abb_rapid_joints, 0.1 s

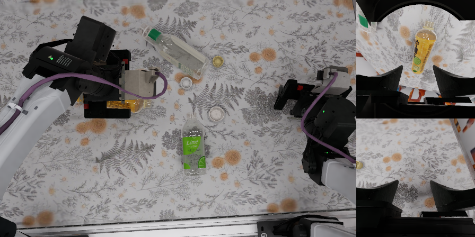R joints -6 90 20 44 1 3, 360 -355 42, 89 -14 -44, -17 -99 -2, 94. L joints -26 111 92 -57 6 68, 378 139 102, 16 -21 -96, -98 7 -17, 94. Camera 166 -17 777, 18 -2 -98, -7 -100 1
T_ROB_R: MoveAbsJ [-6.3,90.3,19.9,44.3,1.5,3.1], vmax, fine, tool0;
T_ROB_R: g_MoveTo 94.4;
T_ROB_L: MoveAbsJ [-25.6,110.5,92.3,-57.1,6.2,68.2], vmax, fine, tool0;
T_ROB_L: g_MoveTo 93.8;

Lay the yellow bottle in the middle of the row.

T_ROB_L: MoveAbsJ [-24.0,109.5,92.4,-59.0,9.5,80.0], vmax, fine, tool0;
T_ROB_L: g_MoveTo 94.4;
